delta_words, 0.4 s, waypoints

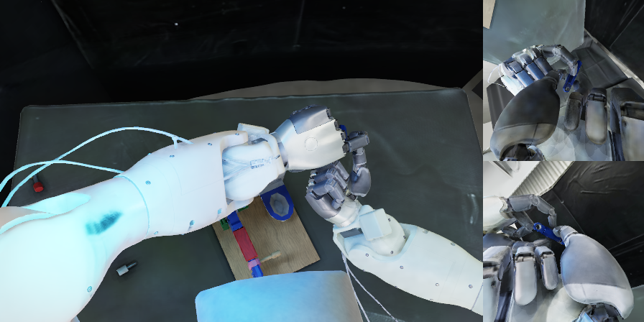R 177 698 289, 9 -80 59, 99 -1 -17, 14, tips -38 -85 195, -36 -104 194, -20 -77 98, -1 -80 91, 17 -86 81. L 176 693 281, 49 75 45, 69 -65 31, 27, tips -46 80 196, -44 114 195, -20 75 101, 1 78 94, 18 84 83. Camera 1037, 0 94 33, 100 0 0

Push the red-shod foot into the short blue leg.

R right 0 tipaway 0 close 14t500500500m500500500r500500500 L left 5 up 7 near 5 tipaway 0 open 3t500500500i500500500r500500500
